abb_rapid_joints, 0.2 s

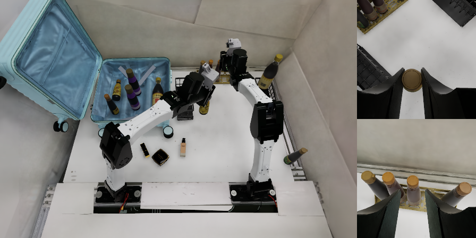R joints 8 124 103 7 0 0, 639 -217 206, 96 14 -25, 14 -99 0, 38. L joints -48 109 101 -19 -2 -1, 381 -103 245, 62 -64 -45, -71 -70 1, 26. Camera -151 26 953, 50 0 -87, -1 -100 -1
T_ROB_R: MoveAbsJ [7.8,123.9,103.0,6.9,-0.2,-0.1], vmax, fine, tool0;
T_ROB_R: g_MoveTo 38.3;
T_ROB_L: MoveAbsJ [-48.2,109.0,101.0,-18.6,-1.7,-1.3], vmax, fine, tool0;
T_ROB_L: g_MoveTo 25.6;

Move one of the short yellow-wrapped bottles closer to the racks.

T_ROB_L: MoveAbsJ [-48.2,117.5,94.1,-1.2,0.0,-0.2], vmax, fine, tool0;
T_ROB_L: g_MoveTo 0.0;
